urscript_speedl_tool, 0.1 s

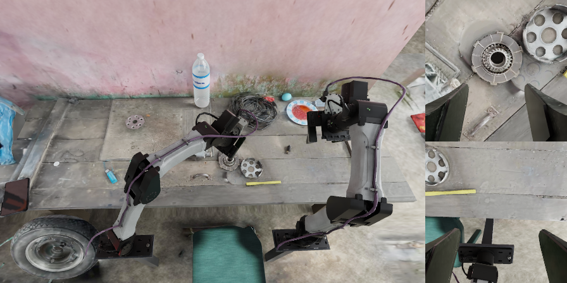R 390 676 452, -3 90 44, 100 1 6, 87. L 77 838 511, 43 80 42, 72 -2 -70, 64. Camera 977, 1 84 54, 100 -1 0

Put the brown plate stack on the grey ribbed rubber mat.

speedl(in_tool([0.000, 0.000, 0.000, 0.00, 0.00, 0.00]), a=5) # right
rq_move(0) # right
speedl(in_tool([-0.067, 0.000, 0.091, -0.01, -0.04, 0.05]), a=5) # left
rq_move(66) # left
